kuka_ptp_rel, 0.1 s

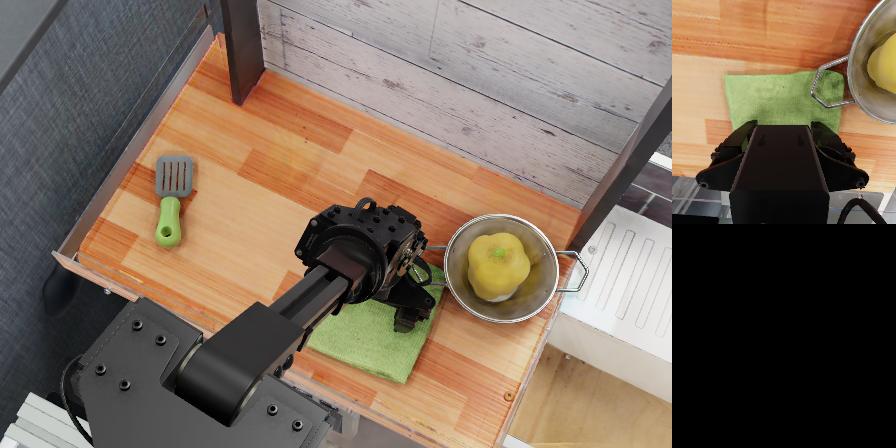R joints -4 14 36 2 40 -12, 265 -18 21, -3 1 -100, 11 -99 -1, 50. Camera 64 -88 766, 32 16 -93, 46 -89 0

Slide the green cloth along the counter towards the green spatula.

PTP_REL {A1 0.41, A2 0.29, A3 -0.25, A4 0.08, A5 -0.06, A6 0.18}
GRIP(50.6)
